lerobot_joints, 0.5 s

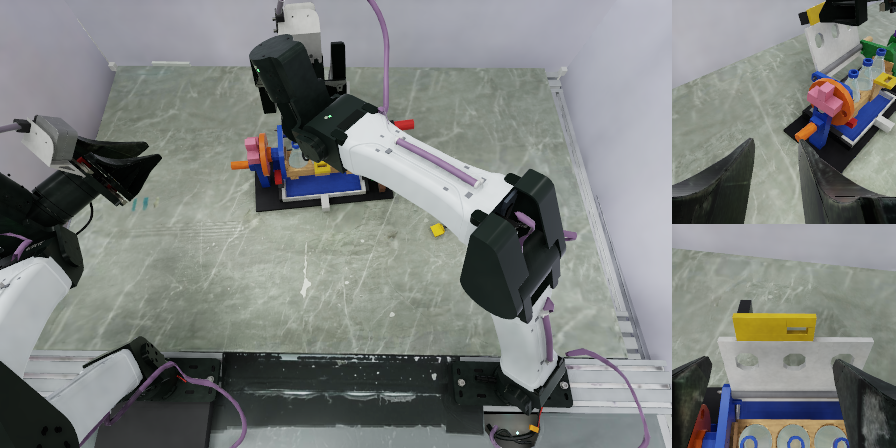R joints 47 125 110 -12 37 16, 478 66 224, 93 11 -35, 12 -99 1, 89. L joints 28 67 29 38 66 1, 330 304 232, 79 -61 -1, -61 -79 0, 32. Camera 1 -1 720, 39 1 -92, 1 -100 0
{"right_j1.pos": 47.3, "right_j2.pos": 124.8, "right_j3.pos": 109.7, "right_j4.pos": -11.7, "right_j5.pos": 37.1, "right_j6.pos": 15.8, "right_grip.pos": 99, "left_j1.pos": 27.8, "left_j2.pos": 67.5, "left_j3.pos": 28.6, "left_j4.pos": 37.9, "left_j5.pos": 65.6, "left_j6.pos": 1.1, "left_grip.pos": 35}

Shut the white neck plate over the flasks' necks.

{"right_j1.pos": 47.1, "right_j2.pos": 125.0, "right_j3.pos": 110.4, "right_j4.pos": -11.7, "right_j5.pos": 36.5, "right_j6.pos": 15.8, "right_grip.pos": 100, "left_j1.pos": 27.8, "left_j2.pos": 67.5, "left_j3.pos": 28.6, "left_j4.pos": 37.9, "left_j5.pos": 65.6, "left_j6.pos": 1.1, "left_grip.pos": 35}
